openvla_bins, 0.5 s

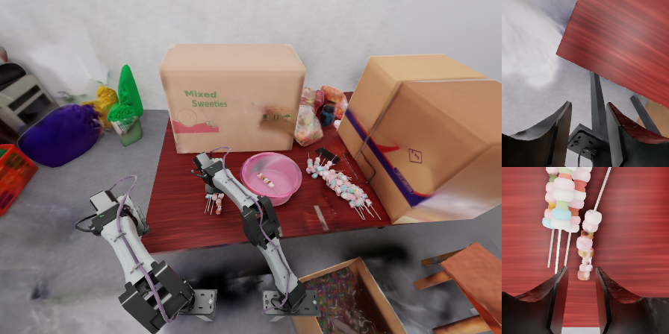R -160 114 925, -9 22 97, 99 -3 10, 30. L -407 248 731, -25 33 91, 83 -41 38, 38. Camera 889, 2 -65 -76

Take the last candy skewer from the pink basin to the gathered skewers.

159 83 113 143 109 112 85 128 128 128 128 128 128 112
